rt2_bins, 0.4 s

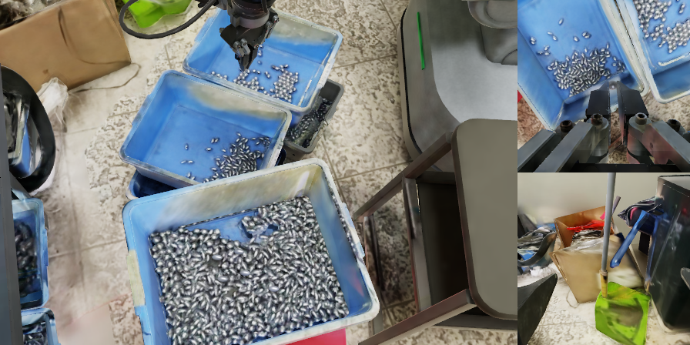R 412 -322 523, 92 27 -28, 28 -96 -2, 101. L 408 261 410, 8 -5 -100, -70 -72 -2, 7. Camera 365 824 1121, 1 -46 -89, -100 -6 2

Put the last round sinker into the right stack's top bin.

0 128 128 128 128 128 128 0 127 61 70 127 128 128 255
